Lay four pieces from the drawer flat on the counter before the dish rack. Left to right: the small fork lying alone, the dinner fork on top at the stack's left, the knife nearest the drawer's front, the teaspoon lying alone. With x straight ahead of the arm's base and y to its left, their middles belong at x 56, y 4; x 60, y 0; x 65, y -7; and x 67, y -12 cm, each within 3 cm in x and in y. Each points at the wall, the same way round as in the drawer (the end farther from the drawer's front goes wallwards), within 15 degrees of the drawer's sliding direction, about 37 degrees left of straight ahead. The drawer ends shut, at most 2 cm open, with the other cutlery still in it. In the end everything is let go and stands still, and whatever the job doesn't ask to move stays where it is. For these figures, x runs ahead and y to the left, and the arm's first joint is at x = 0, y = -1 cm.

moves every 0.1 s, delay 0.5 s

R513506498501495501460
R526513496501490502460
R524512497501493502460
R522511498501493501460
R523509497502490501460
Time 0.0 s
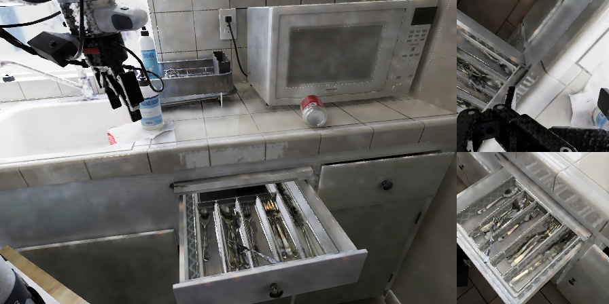C530 R442552381502599512430493571088e388462267

R534516494502489503460
R524512497501493502468
R521509500501493501478
R524509497501490501488
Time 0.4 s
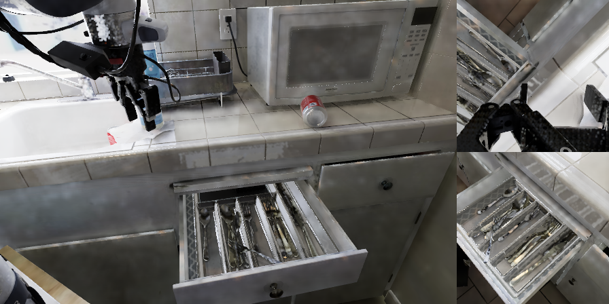C530 R450556379498599513422491562055e393459271

R535516494502488502500
R524511498501493502500
R519509501501493502500
R522512498502489502500
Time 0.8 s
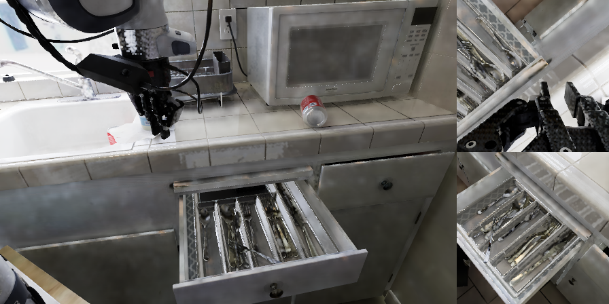C530 R460561378494599514415487551014e399457276

R534519495502488503500
R522512499501493502500
R517511502501493501500
R519514500502489502500
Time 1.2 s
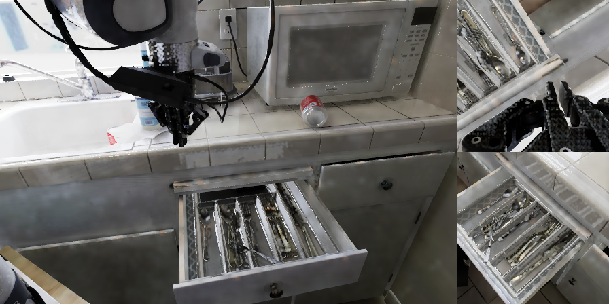C530 R470566376490598515409484540012e406455283

R531523495502488503500
R531524499502488503500
R525523502502488503500
R524522500502488503500
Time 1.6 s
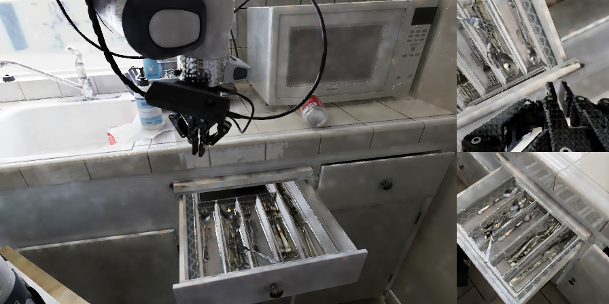C530 R479571374485598515405482526012e414454292

R525525499501491502500
R523526501501494501500
R523528500501495501500
R516517500501497501500
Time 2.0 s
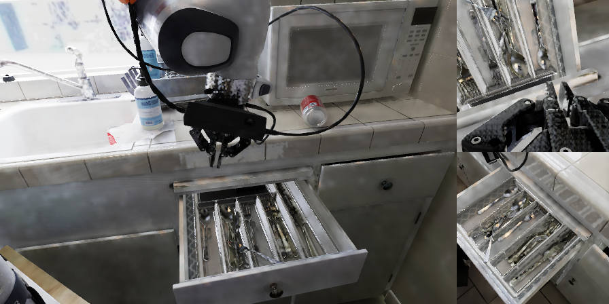C530 R489580372480597514403478511012e421454303

R514517502501497501500
R514521503502496501500
R520533501501495501500
R515524501500497501500
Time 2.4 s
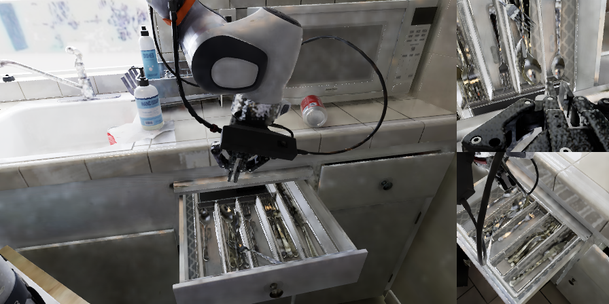C530 R500593371475596512403476498012e429459319

R511519505501497501500
R509517504502496501500
R513526500501497501500
R511523502500497500500
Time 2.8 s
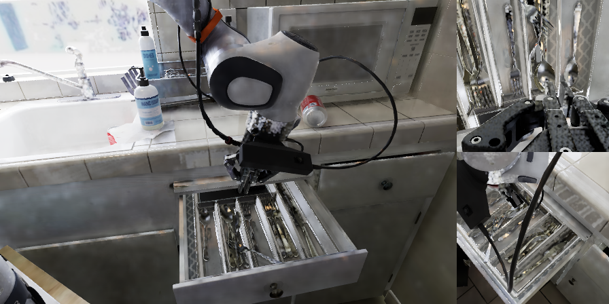C530 R505600371474596512404474493012e434463327

R507511504
R505507503501499500500
R505510501
R505511501501499501500
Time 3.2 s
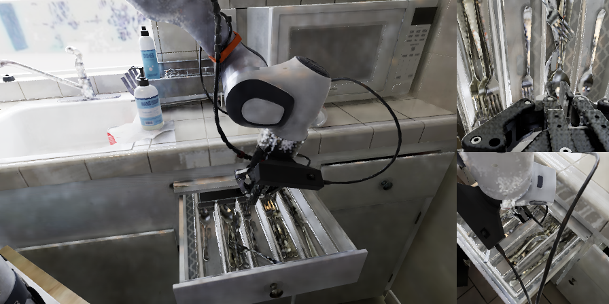C530 R510611371471595511405473488012e441470335

R504509502
R504506502501499500500
R504506501
R503507501500499500500
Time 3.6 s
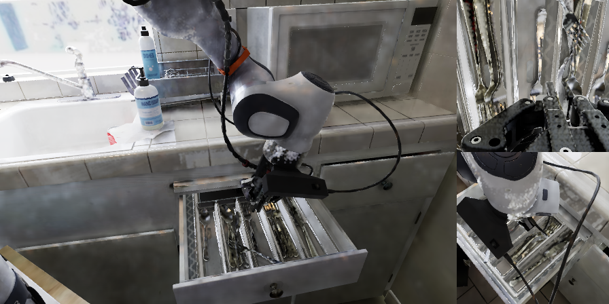C530 R512616372471595511405473485012e445474339

R504506501
R503503502
R502501501
hold
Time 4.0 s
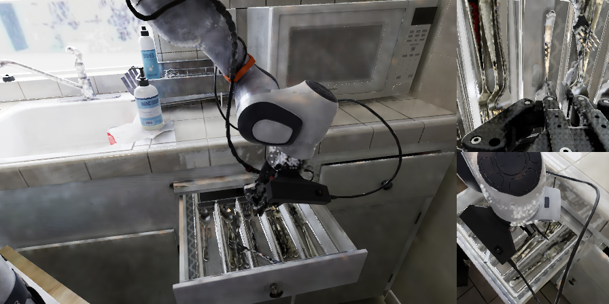C530 R513619373471595511405473484012e447477340

hold
hold
R497511501
R493522502500501501500
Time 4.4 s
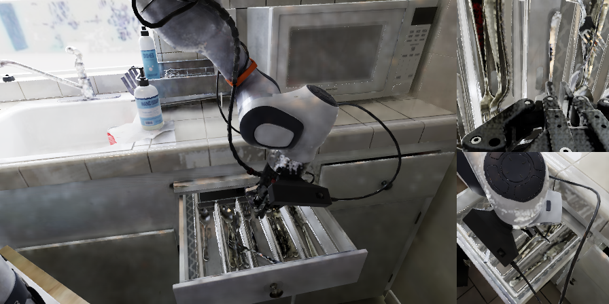C530 R514621373471595511405473483012e449479341

R491529503
R493526503
R497514504
R498509502
R499507501
R499508501
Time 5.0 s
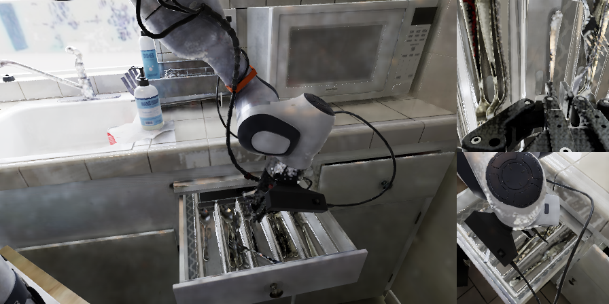C530 R511628373469595511406471484012e450481343

R500505501
hold
hold
hold
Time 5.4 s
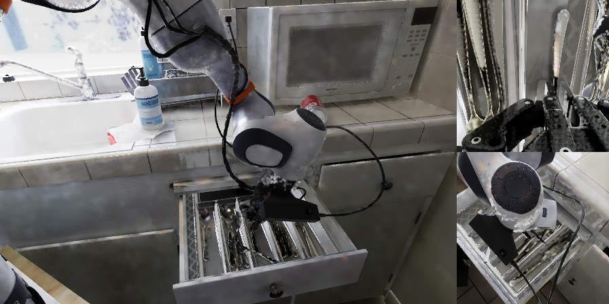C530 R509633374470595511405471484012e452484345

R499500500500500500488
R499500500500500500488
R500500500500500500490
R500499500500500500495
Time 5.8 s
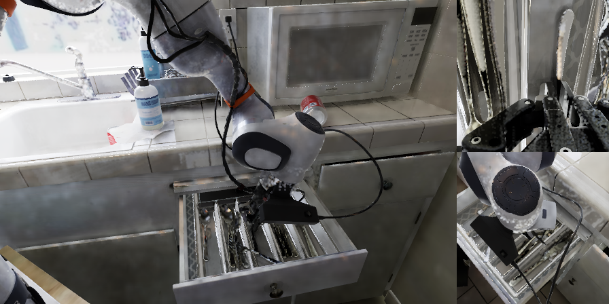C530 R510634374470595511405472484012e452485345

R500499500500500500495
R501499500500500500495
R501499499
hold
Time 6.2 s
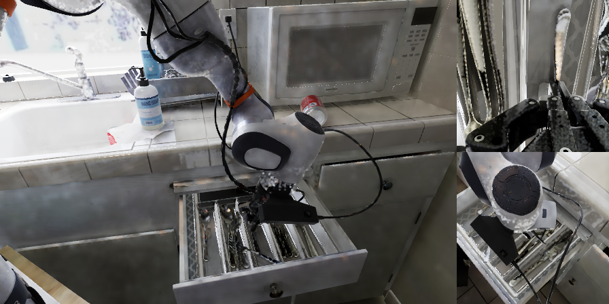C530 R509634375470595511405472484005e452485345

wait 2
R503490499
R506481498
R506471495496499499495
R504470493491499499495
R502469485489499498495
R504467477490499498495
R507464466494500499495
R506463465496500500495
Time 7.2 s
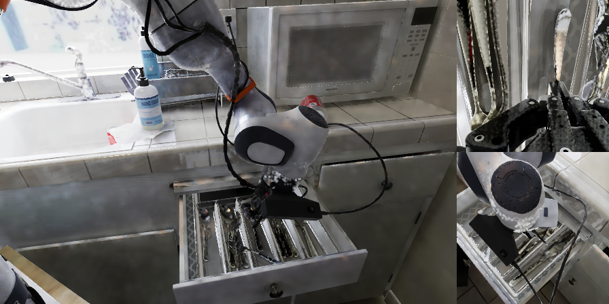C530 R512627374470595510405472484005e450482344

R503459479
R500455491
R498460501
R498469500
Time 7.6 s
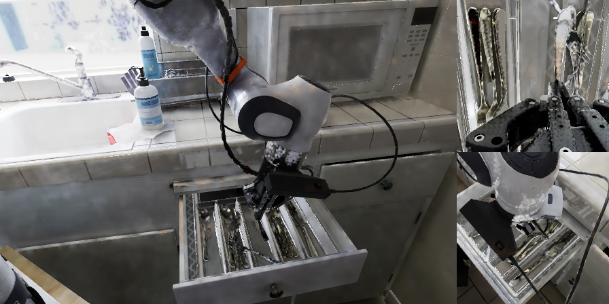C530 R513614365472596498405472486005e444474339

R500488499
R501497500
hold
hold
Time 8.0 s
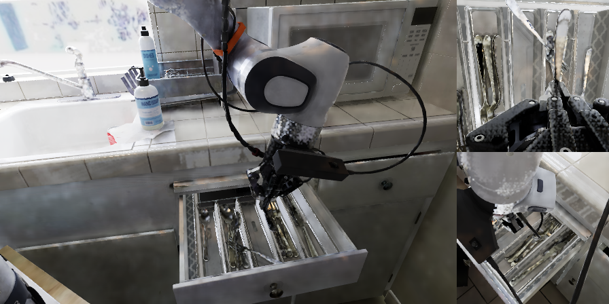C530 R514596360472596497405472486005e440467331

hold
hold
hold
hold
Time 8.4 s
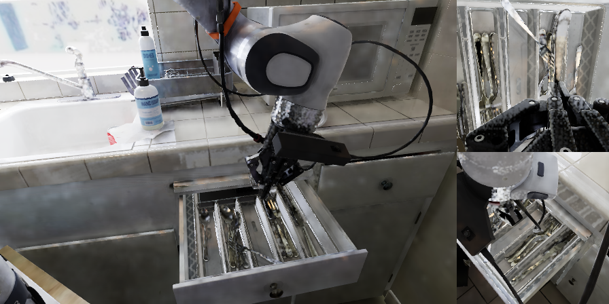C530 R514593360472596496405471486005e438465328

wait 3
R495486499502499500495
R490471498504499501495
R482453497507499501495
R480448495507499502495
R476451502507499502495
R475454509508499502495
R475470519505499500495
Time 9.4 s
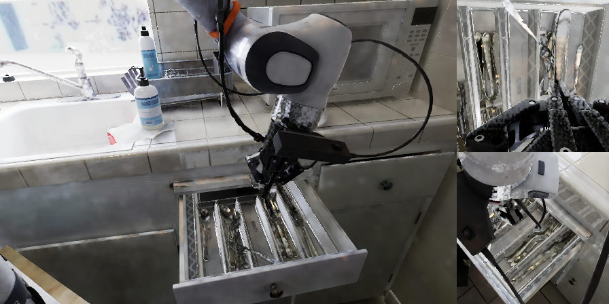C530 R513589360472596498405472485005e435463324

R476484523
R478494527
R482497530
R483498529
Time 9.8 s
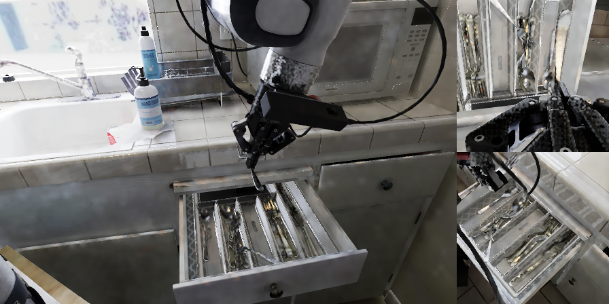C530 R505568362470595509406472480005e427456310

R482500532
R489501520
R490501519
R488501522
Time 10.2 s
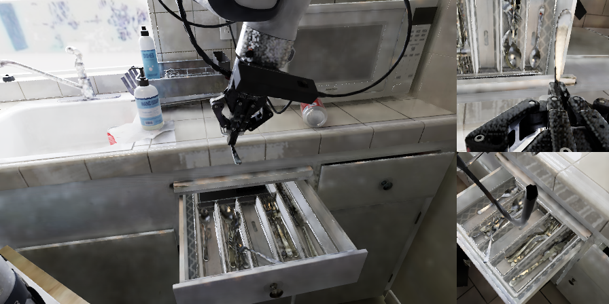C530 R496563372470595509406472480005e423455306

R481501534
R489502522
R491501518
R488500522
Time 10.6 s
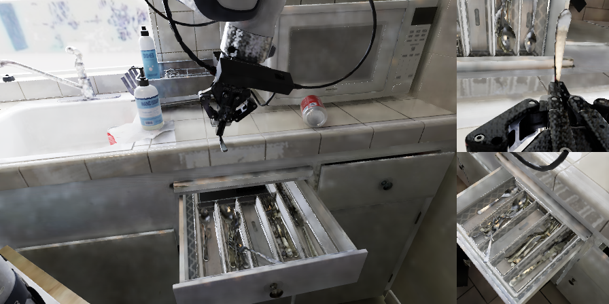C530 R491563381470595509406472480005e422455308

R480501534
R488502523
R492501518
R489499522
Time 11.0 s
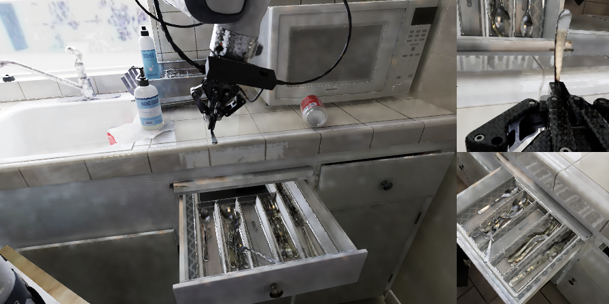C530 R486564391470595509406472480005e422455312

R480500534
R488502522
R491502519
R489500522
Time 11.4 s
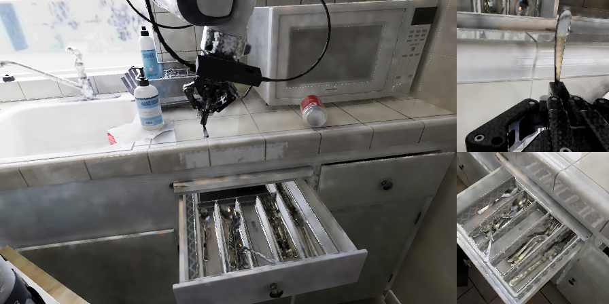C530 R480565401470595509406473480005e422456316

R480502534
R483513531
R489520523
R495523513
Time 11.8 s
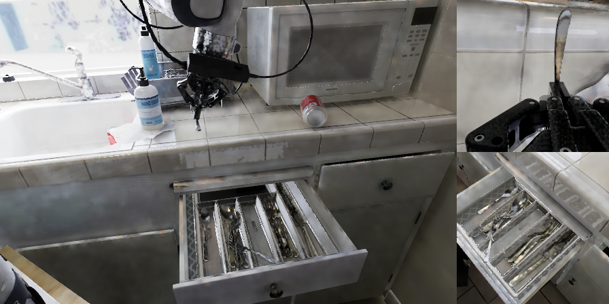C530 R475565411470595509406472480005e422458321

R497521508
R499514502
R500510499
R499504500
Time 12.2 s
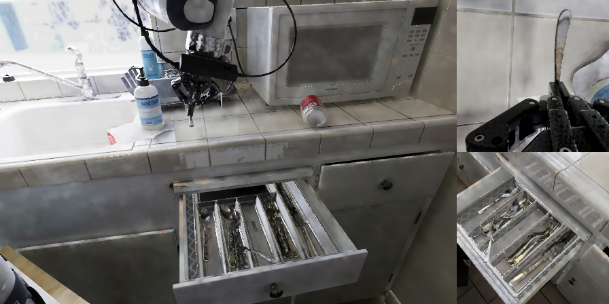C530 R468568422470595509406472480005e422459326

hold
R500499501501500501514
R500499500501500501513
R500499500501500501513
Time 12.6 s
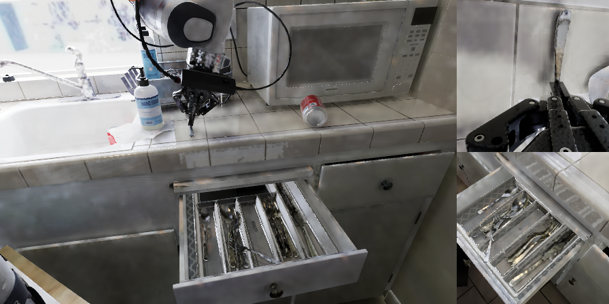C530 R467576425470595509406472480005e423461331

R499499500500500500510
hold
hold
hold
